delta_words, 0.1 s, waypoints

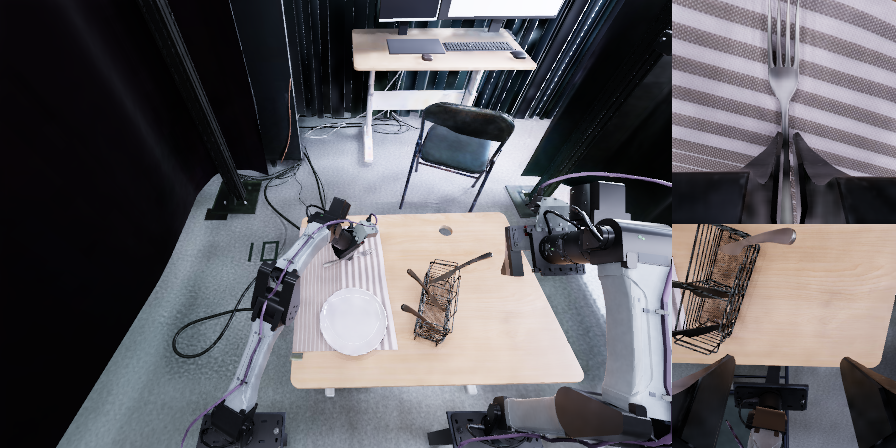R 407 567 319, -2 87 50, 100 1 3, 87. L 32 852 534, 53 83 15, 31 -3 -95, 8. Camera 878, -2 78 62, 100 2 0

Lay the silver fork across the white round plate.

L left 2 up 37 near 3 tipaway 1 tipright 1 close 8
